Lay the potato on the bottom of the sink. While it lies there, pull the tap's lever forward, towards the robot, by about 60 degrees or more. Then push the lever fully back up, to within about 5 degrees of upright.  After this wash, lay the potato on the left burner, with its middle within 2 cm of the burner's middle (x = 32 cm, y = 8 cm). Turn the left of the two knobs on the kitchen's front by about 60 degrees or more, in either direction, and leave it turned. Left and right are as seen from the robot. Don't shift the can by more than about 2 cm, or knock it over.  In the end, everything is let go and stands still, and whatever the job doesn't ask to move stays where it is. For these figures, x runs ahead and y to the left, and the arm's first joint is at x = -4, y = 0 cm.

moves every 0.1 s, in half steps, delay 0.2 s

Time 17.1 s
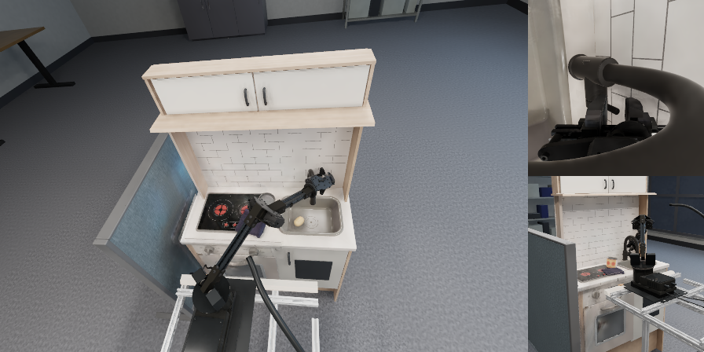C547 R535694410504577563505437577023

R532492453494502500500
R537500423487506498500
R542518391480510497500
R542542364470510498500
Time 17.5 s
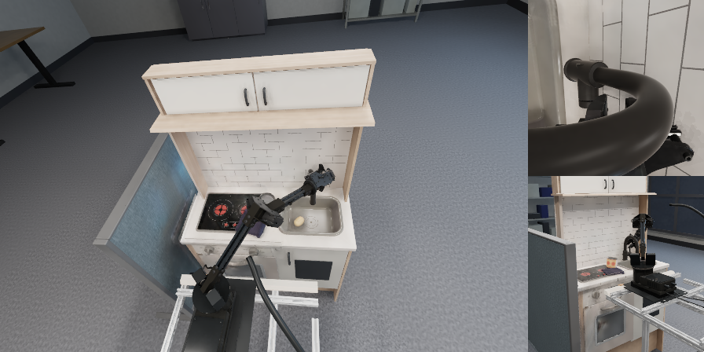C547 R533688410501577564502436577023

R545552347462510495500
R535552348456498492500
R519548355449484490500
R501546364445470492511
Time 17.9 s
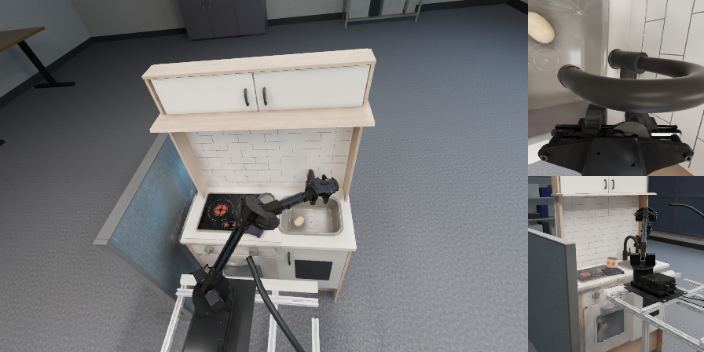C547 R536689391504587549498451587023

R486544375444460493511
R460542406451458494516
R439538436459458498511
R416536467466456499517
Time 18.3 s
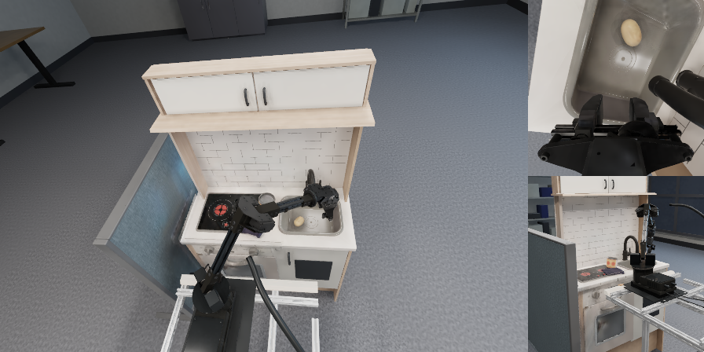C547 R533693369506599514467489594038

R404534492475454499512
R430542517493462493507
R467550535509474486500
R485554534510482485500
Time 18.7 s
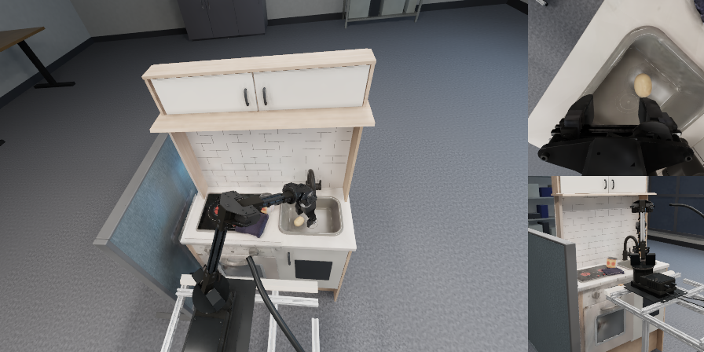C547 R518696371508600503441502581054

R489556527509484486500
R496548501502492496500
R502540476493500504500
R512532466490504504500
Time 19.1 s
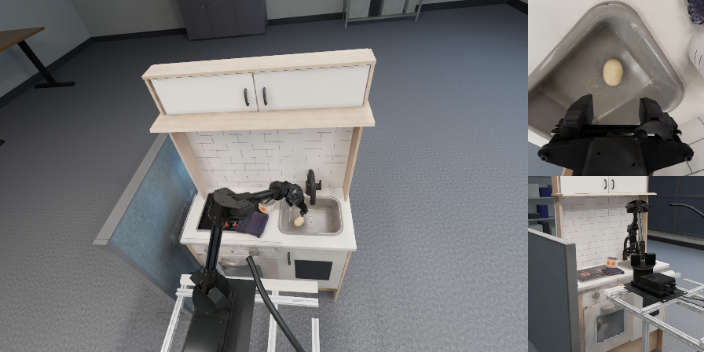C547 R513699385521596518429503570055

R514530465490504504500
R514530465491504503500
R515530466491504503500
R509524475493504504500
R510512482496504501500
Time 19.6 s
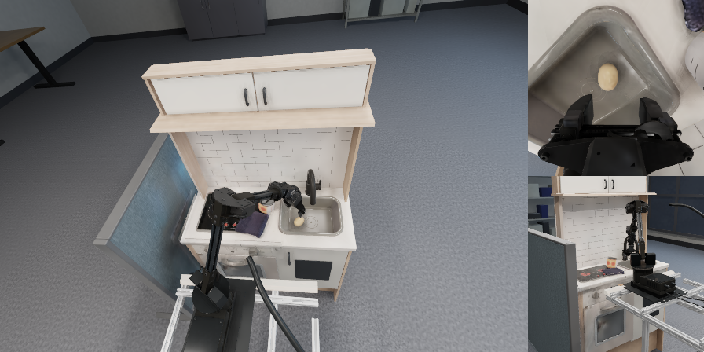C547 R512701385520597517428502569055

R506506489
R503504494
hold
hold
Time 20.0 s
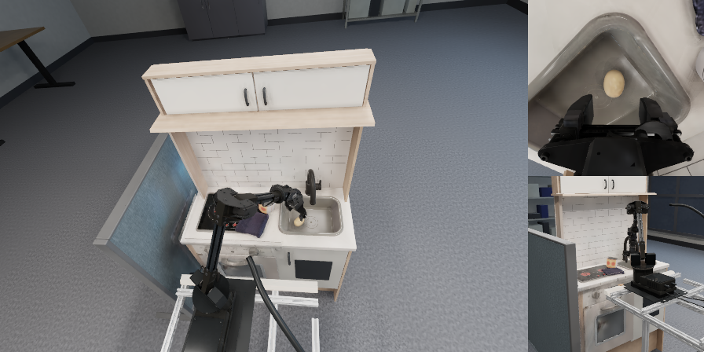C547 R513703382519597515429503571055

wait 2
R501514501
R503526503
R505550509
R508566514
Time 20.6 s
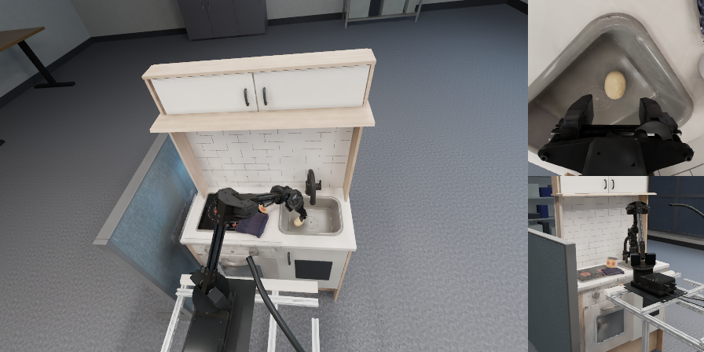C547 R513705382519597515429503571055

R508566514
R509554516
R507534516
R504520513
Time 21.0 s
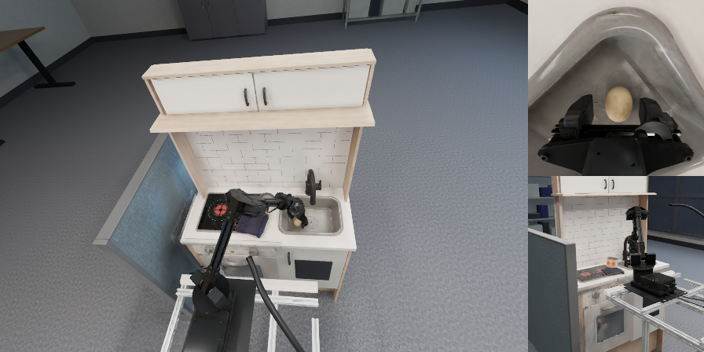C547 R514718382518598512429504570055

R504506513504500499460
R503498511503500500460
R503494511501500499470
R503494509501500499481
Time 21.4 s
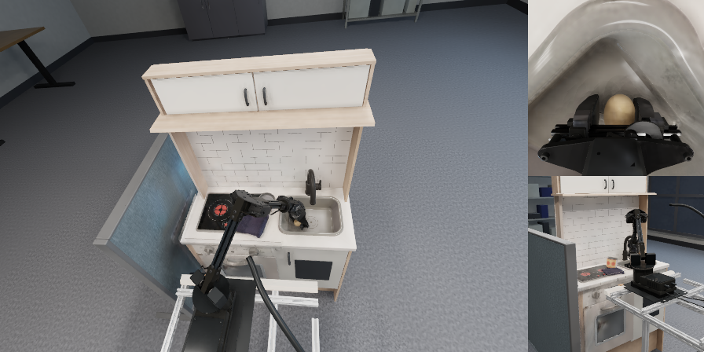C547 R515723383518598513429504570036

R501494510503500497481
R501496510501500499481
R501496507
R501496504
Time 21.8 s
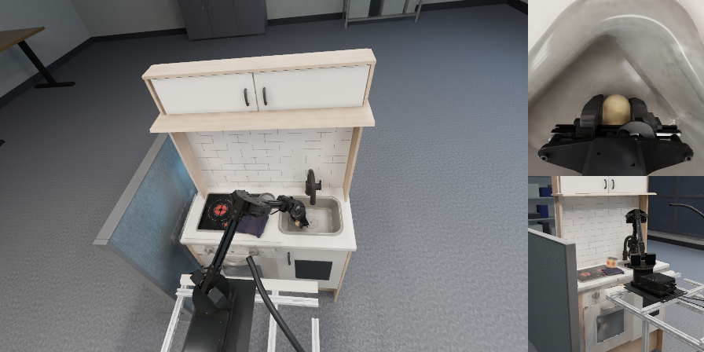C547 R515722384518597513429504570030

hold
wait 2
R497486497
R496474496
R490446490
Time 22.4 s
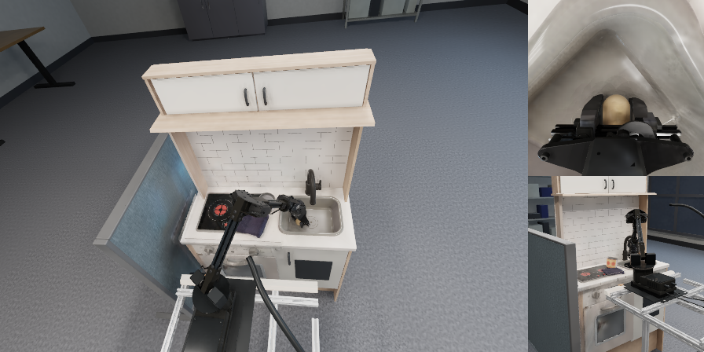C547 R516722384519597514429504570030

R485422484501498499490
R467412479499492499490
R451412475496486498490
R430416473496478498490
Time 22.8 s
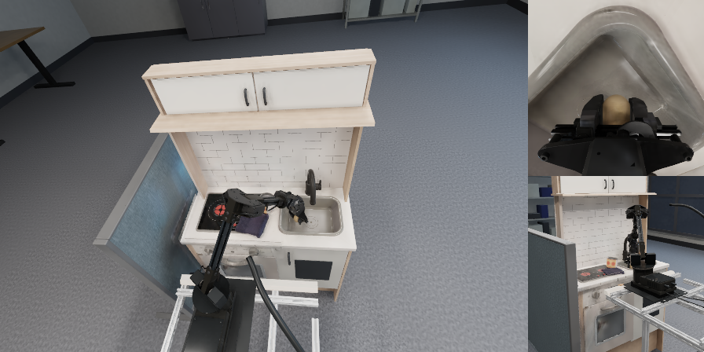C547 R513712382518597514429503570030

R414420477496472498490
R399440486492466500490
R391456499492462500490
R377478510490456501490
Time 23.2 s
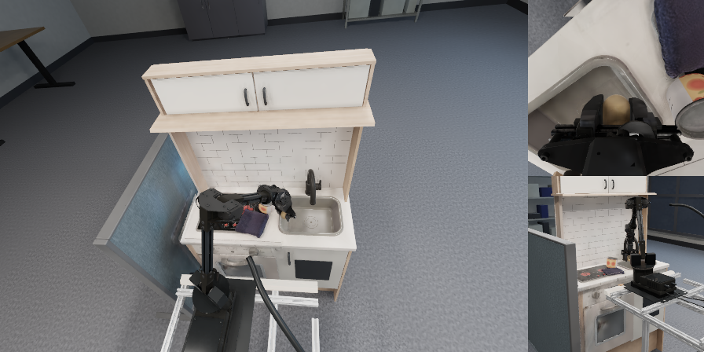C547 R500696377516598512421505561030

R369490516490454501490
R364496519490452501490
R364498519489452503490
R371502524489456503490
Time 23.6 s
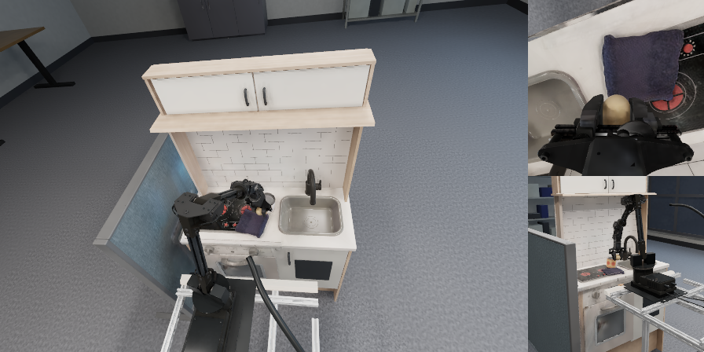C547 R477692382512599509407508535030

R378506531491460503490
R394516545496464501490
R402526551494470503490
R417536552493476501490
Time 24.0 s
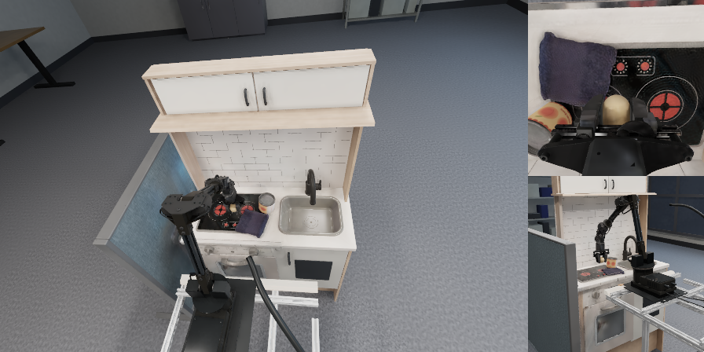C547 R452692389508600506400507507030

R429542551496480501490
R457550527496490501490
R484552507
R499536501
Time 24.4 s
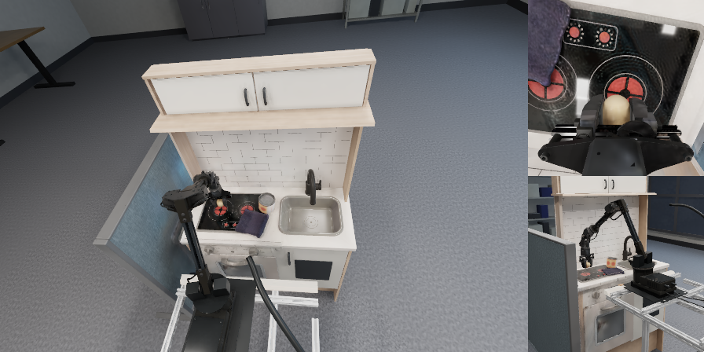C547 R437699399507600504401507491030

R497522500
R499508501
hold
hold
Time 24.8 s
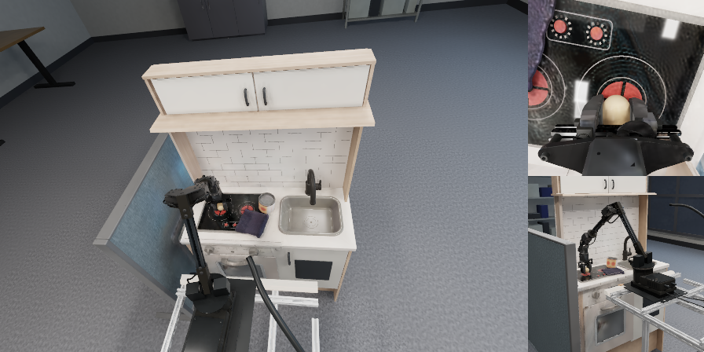C547 R436706400507600502401507490030

hold
hold
hold
R497500500500498500514
R497500500500498500513
